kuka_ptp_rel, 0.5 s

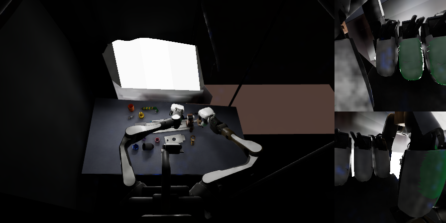R joints -34 -49 67 12 16 -61, 494 -232 111, 2 55 -84, -98 -16 -12, 17, tips 30 93 68, 32 50 73, 19 75 5, 35 73 -7, 50 72 -24. L joints 10 -107 88 68 58 -16, 519 -68 104, 3 -49 -87, 100 7 -1, 18, tips 39 -99 65, 37 -56 68, 19 -76 8, 34 -74 -5, 46 -74 -24. Camera -182 24 1294, 54 -1 -84, 0 -100 1

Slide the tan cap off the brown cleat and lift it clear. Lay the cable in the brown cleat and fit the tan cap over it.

R: GRIP(0.0)
L: PTP_REL {A1 1.25, A2 -0.31, A3 0.74, A4 1.08, A5 -0.90, A6 -1.17}
L: GRIP(0.0)
